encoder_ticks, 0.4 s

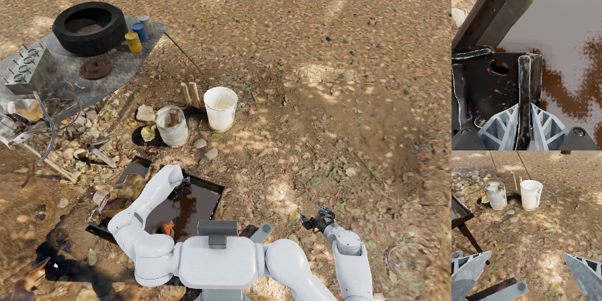R joints 5 50 -32 -120 50 7 33, 247 -406 247, 75 28 -60, 36 -93 1, 82. L joints 56 -48 -37 -80 23 47 -67, 419 257 43, 8 3 -100, -94 -34 -9, 14. Camera -89 -24 1336, 52 1 -86, 1 -100 0
2100,2622,1686,679,2618,2132,2426,82,2682,1504,1629,1142,2312,2578,1287,14

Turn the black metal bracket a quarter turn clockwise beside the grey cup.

2100,2622,1686,679,2618,2132,2426,82,2682,1514,1633,1110,2315,2598,1274,0
